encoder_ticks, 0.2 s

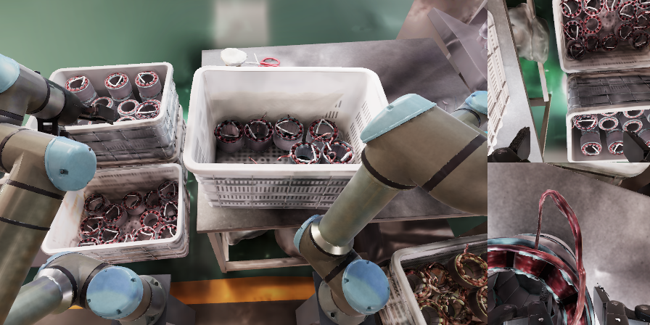R joints 35 -76 110 -124 -90 -73, 415 -665 103, 0 0 -100, -32 95 0, 43. L joints 72 -126 111 -103 -83 -14, 374 362 430, 47 -1 -88, 3 100 0, 88. Camera -124 -23 982, 54 1 -84, -2 -100 -2
2451,1184,3295,634,1022,1220,43,2866,614,3313,879,1103,1888,88

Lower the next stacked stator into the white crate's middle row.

2451,1182,3298,633,1022,1220,4,2866,614,3313,879,1103,1888,88
